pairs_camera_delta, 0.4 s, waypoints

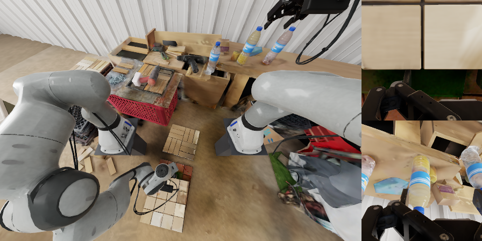R 438 -435 474, -1 2 100, -100 1 -1, 88. L -104 450 834, -1 53 85, -98 -17 9, 88. Camera 987, 0 -48 -88

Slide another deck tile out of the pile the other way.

L: position x=-6 y=+13 z=-7 rotation rx=-0.1 ry=-0.1 rz=-0.1
